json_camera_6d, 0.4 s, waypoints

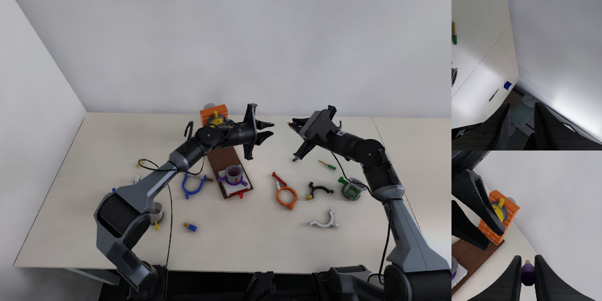R 198 -75 724, -57 -39 73, 60 -80 4, 10. L 128 -65 761, 84 -18 51, 3 -93 -37, 20. Camera 929, 0 -57 -82
{"right": {"position": [0.198, -0.075, 0.724], "rotation": [-0.569, -0.457, -0.684, 0.597, -0.801, 0.039], "gripper": 0.010}, "left": {"position": [0.128, -0.065, 0.761], "rotation": [-0.543, -0.324, 0.774, 0.027, -0.929, -0.369], "gripper": 0.020}}

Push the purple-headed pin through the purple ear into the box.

{"right": {"position": [0.134, -0.018, 0.831], "rotation": [-0.672, -0.596, -0.439, 0.491, -0.803, 0.338], "gripper": 0.000}, "left": {"position": [0.049, -0.050, 0.847], "rotation": [-0.708, -0.588, 0.391, 0.367, -0.779, -0.508], "gripper": 0.026}}
